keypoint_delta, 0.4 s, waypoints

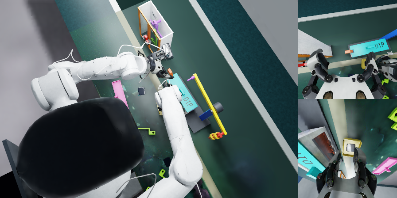R 102 1149 224, 9 100 -3, -93 8 -36, 39. L 97 1007 411, 76 60 26, 32 0 -95, 120. Camera 1213, 0 97 23, 100 0 0

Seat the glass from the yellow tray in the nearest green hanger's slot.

R499504507481505498486498510
